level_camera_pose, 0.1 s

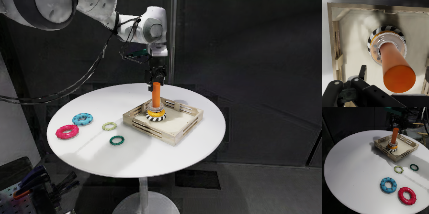R -18 342 842, 0 100 0, 56 0 83, 88. Camera 510, 1 47 89, 100 -2 0
R496586461500600500556500583088

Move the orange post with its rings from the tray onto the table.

R496586461500600500556500583084
